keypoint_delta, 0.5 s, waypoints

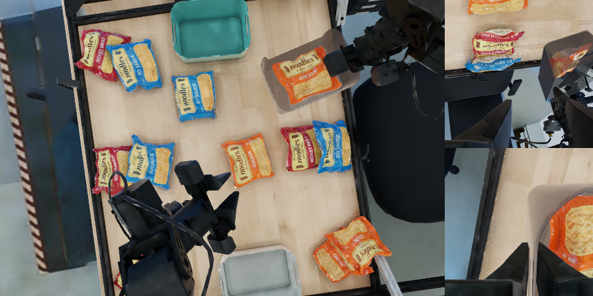R 292 653 208, -5 100 -7, -92 -7 -38, 2. L 14 536 -59, 56 69 46, -37 -28 88, 37. Camera 799, 0 100 2, 100 0 0

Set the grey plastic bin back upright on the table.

R519555517476499514483498525 L500500500498498504501501496
